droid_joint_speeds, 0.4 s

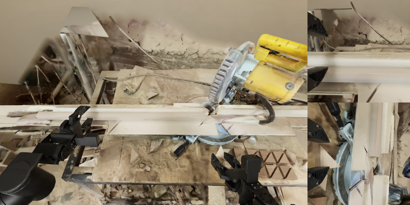R joints -7 -40 15 -135 -57 60 -18, 471 -101 110, 69 44 -57, 54 -84 0, 49. L joints 60 37 39 -148 -38 36 -23, 354 503 186, 85 33 -40, -36 -18 -92, 61. Camera 131 48 749, 57 29 -77, 45 -89 0

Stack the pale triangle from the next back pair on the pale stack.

[-0.11, 0.10, 0.15, -0.17, -0.09, 0.21, -0.08, 0.68, 0.00, 0.00, 0.00, 0.00, 0.00, 0.00, 0.00, 0.43]
